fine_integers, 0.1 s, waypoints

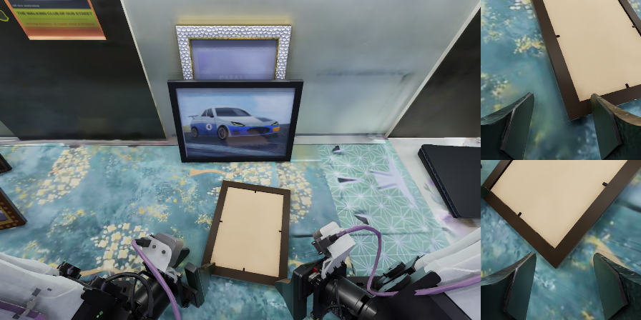R 33 -115 39, 67 55 -50, 49 -83 -27, 66. L 72 80 30, 82 -50 -28, -47 -86 18, 66. Camera -79 -3 548, 63 -2 -78, -2 -100 1
3337,-11527,3862,-23276,-4461,-11977,6558,7161,7959,3046,21806,-4026,15490,6590

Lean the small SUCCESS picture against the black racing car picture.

3467,-10834,2692,-23132,-4290,-11841,6590,7368,7120,2436,21628,-3565,15660,6652
